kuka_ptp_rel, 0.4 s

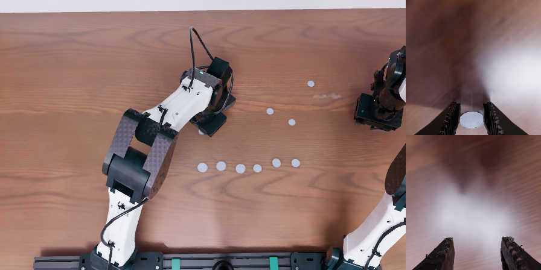R joints -18 118 86 -60 0 0, 358 -370 55, -2 0 -100, -31 -95 0, 38. L joints -29 129 93 -54 1 15, 372 52 13, 0 0 -100, -68 -73 0, 15. Camera 30 25 906, 33 4 -94, 0 -100 -4

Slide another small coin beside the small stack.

R: GRIP(38.5)
L: PTP_REL {A1 1.64, A2 -8.21, A3 -12.89, A4 4.63, A5 -0.02, A6 1.64}
